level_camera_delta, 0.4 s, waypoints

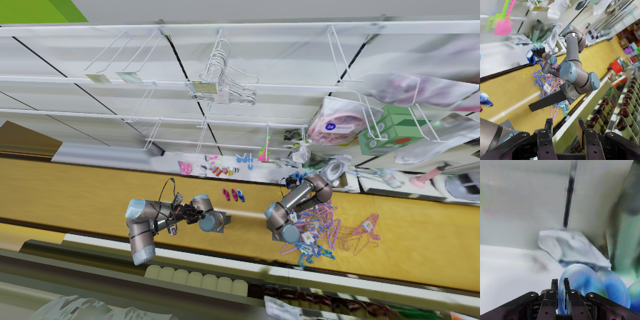R 485 1541 408, 8 63 77, 100 -7 -4, 10. L -253 767 1, 70 71 -8, 55 -61 -58, 36. Camera 1898, -6 92 38, 100 6 0

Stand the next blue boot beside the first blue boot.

R376532431484484499490 L500500500500500500501
